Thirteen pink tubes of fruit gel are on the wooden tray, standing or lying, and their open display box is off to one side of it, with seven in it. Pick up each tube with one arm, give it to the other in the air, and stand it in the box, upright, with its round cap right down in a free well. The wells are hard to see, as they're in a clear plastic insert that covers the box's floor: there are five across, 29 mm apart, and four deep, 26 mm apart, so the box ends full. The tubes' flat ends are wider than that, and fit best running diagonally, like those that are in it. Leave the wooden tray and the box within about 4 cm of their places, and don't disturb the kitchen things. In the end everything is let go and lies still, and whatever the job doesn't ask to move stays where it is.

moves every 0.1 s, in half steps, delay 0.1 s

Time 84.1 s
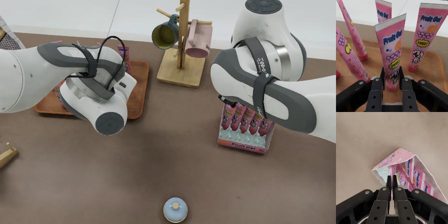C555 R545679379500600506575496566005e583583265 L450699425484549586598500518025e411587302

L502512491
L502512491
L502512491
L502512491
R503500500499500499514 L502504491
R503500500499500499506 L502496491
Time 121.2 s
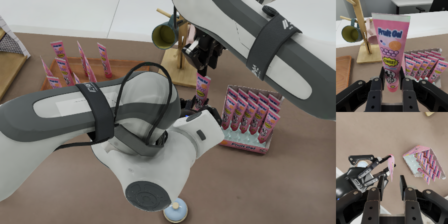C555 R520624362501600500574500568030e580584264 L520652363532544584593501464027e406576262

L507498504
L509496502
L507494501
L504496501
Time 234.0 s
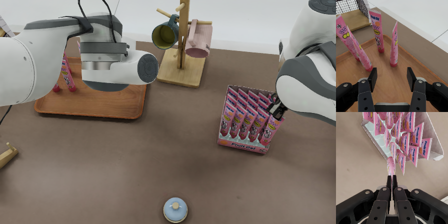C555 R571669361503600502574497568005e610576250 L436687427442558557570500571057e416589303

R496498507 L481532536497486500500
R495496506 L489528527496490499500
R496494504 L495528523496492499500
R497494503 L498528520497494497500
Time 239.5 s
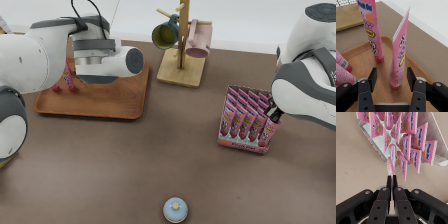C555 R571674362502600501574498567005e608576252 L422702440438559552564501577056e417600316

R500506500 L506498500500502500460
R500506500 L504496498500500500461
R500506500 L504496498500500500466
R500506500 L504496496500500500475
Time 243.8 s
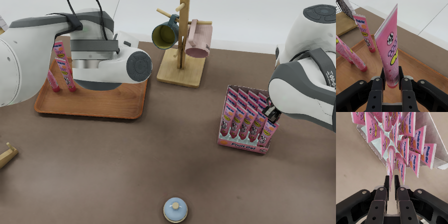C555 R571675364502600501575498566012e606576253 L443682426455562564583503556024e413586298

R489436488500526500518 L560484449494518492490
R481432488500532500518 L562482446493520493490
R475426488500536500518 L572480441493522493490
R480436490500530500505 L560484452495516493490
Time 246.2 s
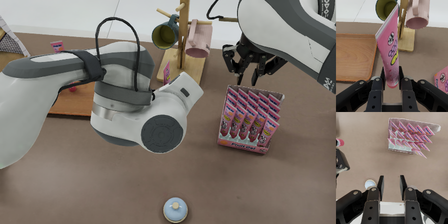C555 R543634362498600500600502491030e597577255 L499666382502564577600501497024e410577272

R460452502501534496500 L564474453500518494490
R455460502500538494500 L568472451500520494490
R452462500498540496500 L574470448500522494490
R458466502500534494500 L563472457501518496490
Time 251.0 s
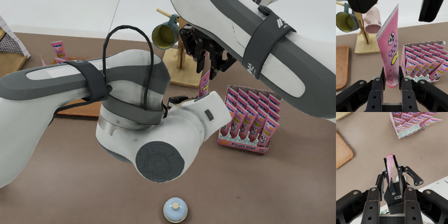C555 R520626361501600498579498439030e579584264 L522655365528559576594500465024e408576266

R498530509504504498500
R499530507504504498500
R500528503
R500524503504504498500
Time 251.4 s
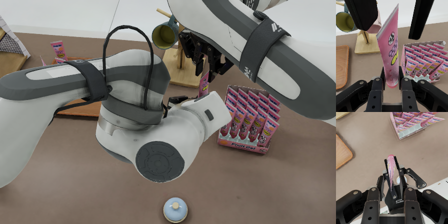C555 R520629362501600498579498439030e579584264 L522655365528559576594500465024e408576266

R503518503504504498482
R503512503504504498482
R504510501504504498482
R504508501504504498500
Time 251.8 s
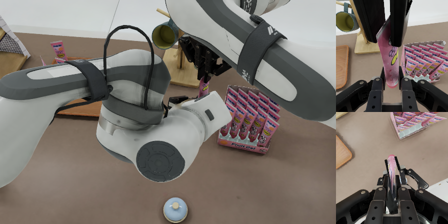C555 R519631362501600497579497439013e578584264 L522655365528559575594500465024e408576266

R504508501504504498500
R503506500
R504504498
hold
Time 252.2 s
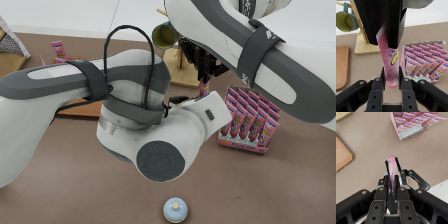C555 R519632362502600499578498438012e579584263 L522655365528559575594500465024e408576267

hold
hold
hold
R497500503500500500488
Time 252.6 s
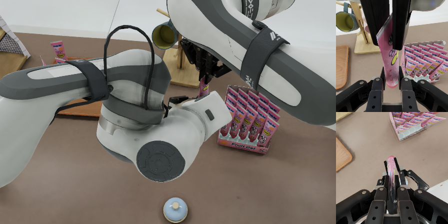C555 R520632362502600499578498437012e580583263 L522655365528559575594500465024e408576267

R497500503500500500488
R497500503500500500488
R499500501500500500495
R499500501500500500495
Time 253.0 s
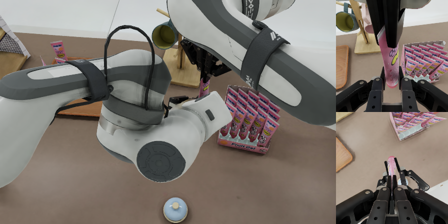C555 R520632362502600499578498437005e580583263 L522655365528559576594500465024e408576267

R499500501500500500495
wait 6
L500500500500500500534
L500500500500500500534
L500500500500500500534
L500500500500500500524
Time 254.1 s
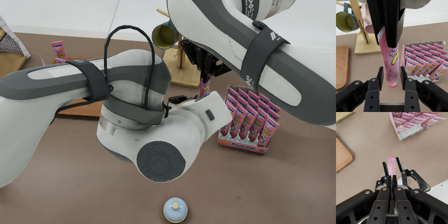C555 R520632362502600499578498437004e580583263 L522655365528559576594500465040e408576267

L500500500500500500510
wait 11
R502500510 L495492490
R505500518 L492484482
R517504526500492500495 L476476470500498500500
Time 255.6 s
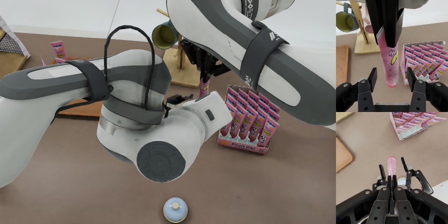C555 R520632363502600500578498437004e579583263 L522655365528559576594500465057e408576266

R527510533500486500495 L458466460500494500500
R535516524497474500495 L429480474499488501500
R540520515499466501496 L403498491499484504500
R537522504499464501496 L397512504497482506500
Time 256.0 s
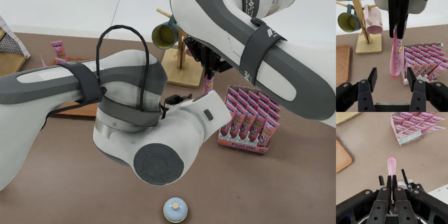C555 R523633366503600500581498442004e579584264 L520652363527558576595498468057e406576263

R539524495499462501496 L392524518496480504500
R543526485499462501496 L391530528497478503500
R550524478499460501496 L391534531497476500500
R544518475499468501496 L412526520497480500500
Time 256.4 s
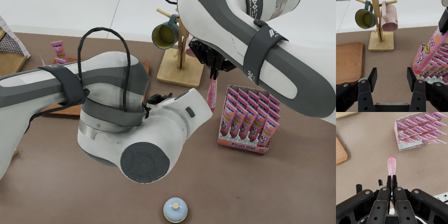C555 R527637368503600501590497456004e580584264 L507655367519560578597500476057e403575260

R545516471497468503496 L413522521500480500500
R545518471497464503495 L412520523503480500500
R545522471499460501495 L404522529503478500500
R538518473500468503496 L417518520503482500500
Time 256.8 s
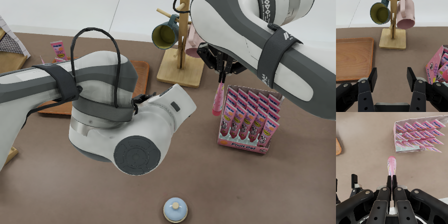C555 R532639368503600500595497470004e584582262 L497660373511561579599501486057e403575260

R540520471500468503496 L415518523503482500500
R541520470500464503496 L411520524503482500500
R545522468499460501496 L404524529504480501500
R537518468499468501496 L419520521503484500500
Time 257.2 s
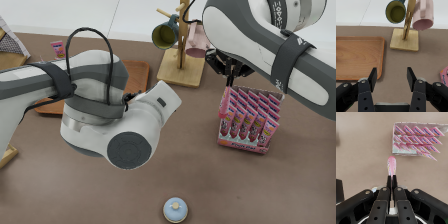C555 R536641367503600500599497484004e587580260 L487664378504560580600501494057e403575261

R538518470500468500496 L419522521503482500500
R540520471501464501495 L418524522503482500500
R542522471501460501495 L409530528503478500500
R537518471500466503495 L426526522501482501500
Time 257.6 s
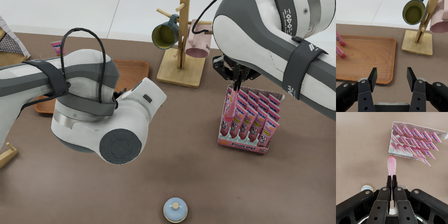C555 R541644366503600500600497498004e591579258 L476667383497558581600501503057e403575262

R538518470500466503496 L426532525500482500500
R541520470500464503496 L425536529501482501500
R545522471501460501496 L417542535501480501500
R540520471500468503496 L432538527500484500500
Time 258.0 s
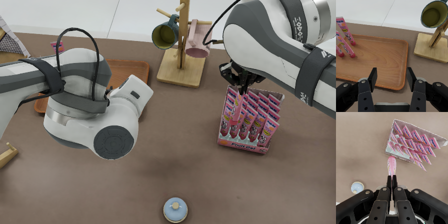C555 R545646365503600501599497513004e594578257 L465670388489557582599502512057e403575263

R540520471500468503496 L431540529500484500500
R541520470499464501496 L426538530500482500500
R545522471500460500496 L418540537503480500500
R538518473501468501496 L433534529500484500500
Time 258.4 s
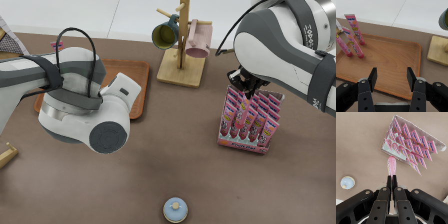C555 R549649364503600500596497527004e598577255 L455675393482556581598502520057e403575267

R538518473501466501496 L432536530501484501500
R540518471501464501496 L429536533503482500500
R544520470500460503496 L423538541504480501500
R537518471500468503496 L439534534503484500500
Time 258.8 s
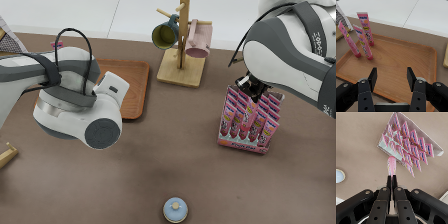C555 R553652363504600501591496541004e601576254 L444679398475554580596502529057e404576271

R537520471500468503496 L438536538503484500500
R537522471501466501496 L435536541503482500500
R540524471501462501496 L424538548504480501500
R534520471501468501496 L440532540503484500500
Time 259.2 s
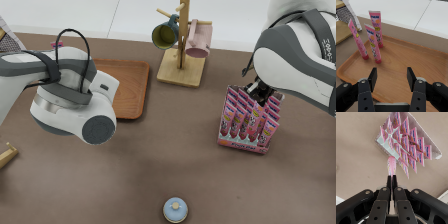C555 R558654362504600501585496553004e604576252 L434683403468553579593501537057e404577276

R530528476500472503496 L441536541503484500500
R526534480502476504496 L444536538503486500500
R522540485501478501496 L445536537503486500500
R518534484501482501496 L458532529503490500500
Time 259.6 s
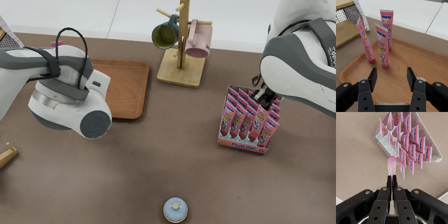C555 R561658362503600501579497561004e606576251 L425687408462551577590500544057e405578282

R515532487501486501496 L467534527501492501500
R512530492501488501496 L479532524
R510530495501490501496 L483532522
R510526495501492501496 L487526518
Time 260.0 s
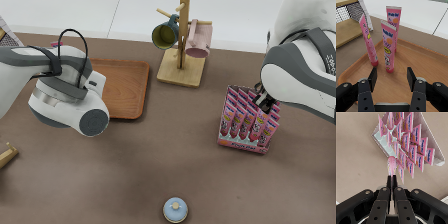C555 R562662362503600501577497564004e606576252 L421691411459550576588500547057e405580287

R507526495500492500496 L487522515
R506526497500494500496 L488520513
R504526498500494500496 L491518510
R504526501500494500496 L490514508
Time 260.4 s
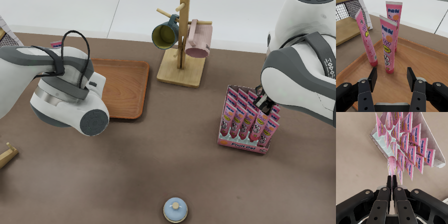C555 R563664363503600502576497564004e606576252 L420694413459550576588500547057e406581290

R504528501499494501496 L492510506
R503524500499492501496 L492508506
R500522497499494501496 L493506505
R497518494497494503496 L492506503
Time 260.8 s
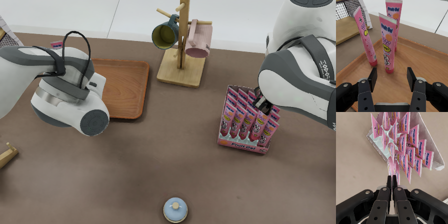C555 R564666364504600503576495565004e605576253 L420695413459550576588500547057e406581291

R498514493499494504496 L493506505
R497512492499494504496 L497504503
R497510492499494504496
R498510490499494504496
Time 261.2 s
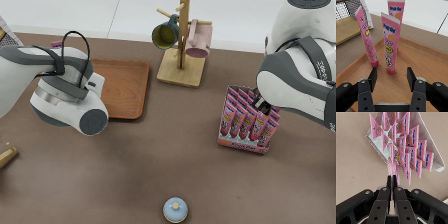C555 R564667364505600503576495565004e604576253 L418695414458550576588501548057e406581291

R498510490499496504496
R497506492
R497502492
R495498493
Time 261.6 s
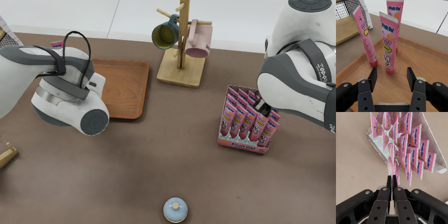C555 R564669364504600502575496566004e604576253 L419696414458550576588501548057e406581292

R495496493
R495494493
R497494494
R500496494
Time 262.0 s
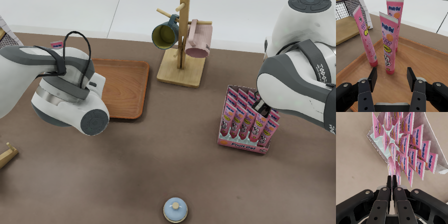C555 R563669364503600502574496567004e604576253 L419696414458550576588501548057e406581292

R501496496
R501498496
hold
hold
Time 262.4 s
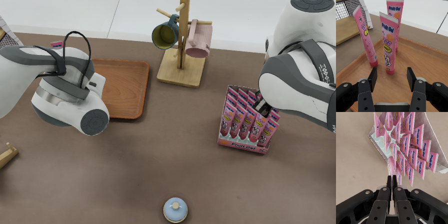C555 R563669363502600502574497567004e605576253 L419696414458550576588501548057e406581292

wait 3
R503508503 L489508515
R503514503 L480516531
R504520501 L475522542
R503522503 L476532551
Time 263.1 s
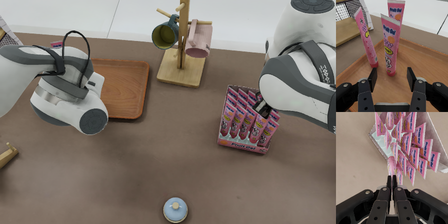C555 R563669363502600502574497567004e605576252 L418695415458550576588501548057e406581292

R502524504 L481536550
R502524504 L484538548
R502518504 L491534540
R500512506 L493528534
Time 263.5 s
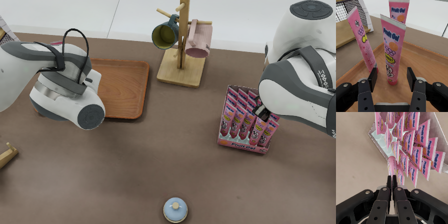C555 R564672362502600502574497567004e605576252 L414698421457549576587501549057e406584297

R502508507 L497522524
R502506507 L499516518
R500506508 L502512513
R500506508 L502510510
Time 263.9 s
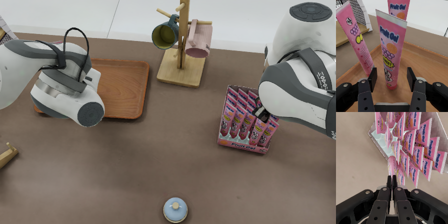C555 R564673362502600502574497567004e605576252 L413700424457549576587501549057e406585300

R500504508 L502510507
R502504507 L503510506
R502506507 L502510504
R502508507 L502506504
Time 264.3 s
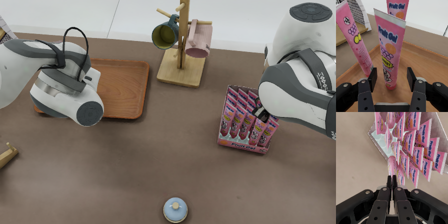C555 R563673362502600502574497567004e605576253 L413700424458549576588501548057e406585301

R500510506 L503504503500500497476
R500510503 L504502501500500497476
R500508503 L503502500500500500460
R501508501 L503500500500500500462
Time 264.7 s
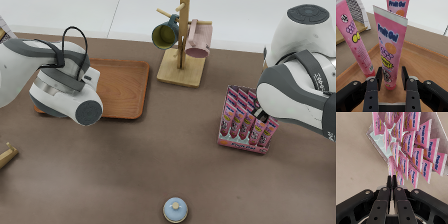C555 R564674363503600502574496567004e604576253 L413701424458550576588500548035e406586301

R500506500 L503500497500500500467
R500508500 L504498496500500500475
R500508500 L504498496500500500475
R500508500 L503498497500500500475
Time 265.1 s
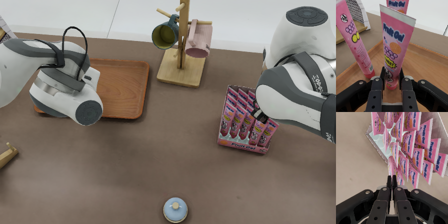C555 R564675363503600503574496567004e604576253 L413701424458550576588500548025e406586301

R500510500
R499510501
R499512501
R499512501
